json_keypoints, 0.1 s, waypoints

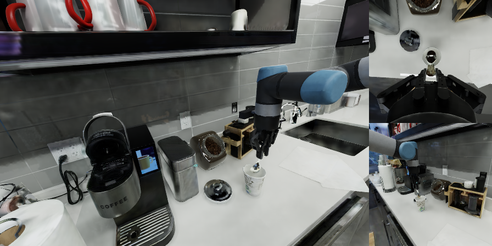R 486 147 390, 2 1 -100, 13 -99 -1, 26. Camera 161 547 702, 90 -29 -34, -35 -93 -12
{"arm": {"points": [483.6, 145.8, 510.3, 482.8, 169.8, 390.5, 488.7, 124.3, 390.2]}}

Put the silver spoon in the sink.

{"arm": {"points": [557.8, 154.5, 488.9, 517.9, 160.5, 375.5, 520.3, 140.6, 375.3]}}
